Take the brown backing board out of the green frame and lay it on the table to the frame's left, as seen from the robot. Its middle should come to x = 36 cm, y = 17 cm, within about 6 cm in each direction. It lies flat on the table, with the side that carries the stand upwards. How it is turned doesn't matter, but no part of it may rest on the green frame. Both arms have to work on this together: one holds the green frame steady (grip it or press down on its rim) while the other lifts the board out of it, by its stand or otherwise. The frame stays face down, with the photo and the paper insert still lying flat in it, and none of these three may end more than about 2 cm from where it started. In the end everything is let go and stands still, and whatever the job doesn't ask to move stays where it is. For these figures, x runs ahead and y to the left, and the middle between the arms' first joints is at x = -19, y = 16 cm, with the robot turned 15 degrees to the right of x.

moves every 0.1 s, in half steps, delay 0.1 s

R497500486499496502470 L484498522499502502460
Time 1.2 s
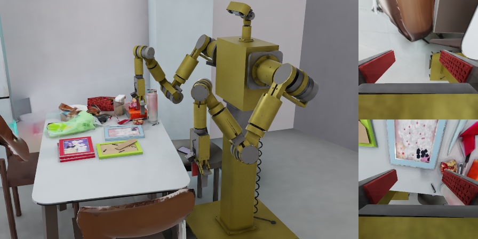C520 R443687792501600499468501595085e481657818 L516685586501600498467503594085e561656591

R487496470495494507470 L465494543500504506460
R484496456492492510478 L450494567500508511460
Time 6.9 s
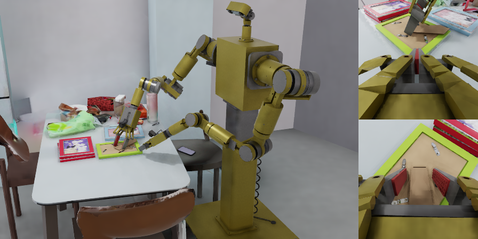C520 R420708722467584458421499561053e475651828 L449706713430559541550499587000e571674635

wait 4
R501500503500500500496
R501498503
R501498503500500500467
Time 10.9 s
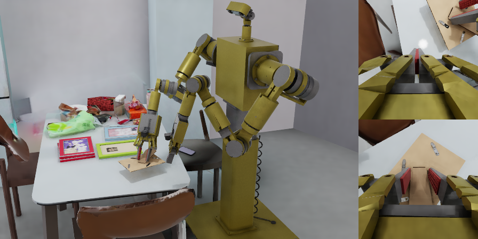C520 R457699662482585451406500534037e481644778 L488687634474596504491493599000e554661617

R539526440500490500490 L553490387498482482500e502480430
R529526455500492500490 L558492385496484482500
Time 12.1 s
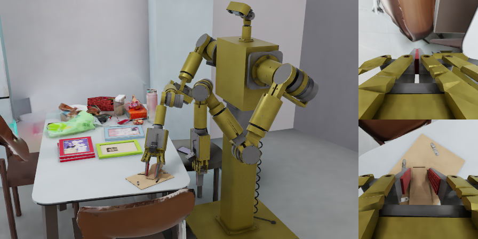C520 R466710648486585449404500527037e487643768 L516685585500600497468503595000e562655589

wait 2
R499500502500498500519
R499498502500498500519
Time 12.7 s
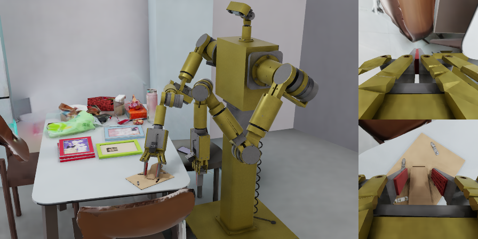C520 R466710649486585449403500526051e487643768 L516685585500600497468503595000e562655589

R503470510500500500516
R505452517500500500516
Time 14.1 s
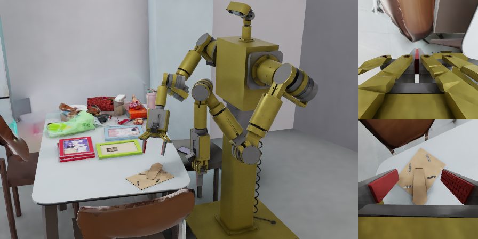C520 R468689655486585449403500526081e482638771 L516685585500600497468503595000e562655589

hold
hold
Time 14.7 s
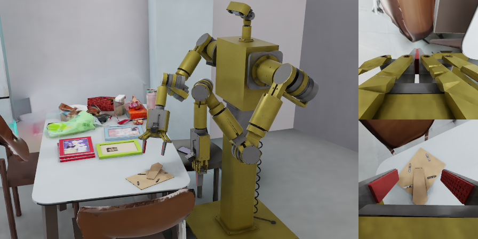C520 R468689655486585449403500526081e482638771 L516685585500600497468503595000e562655589

done
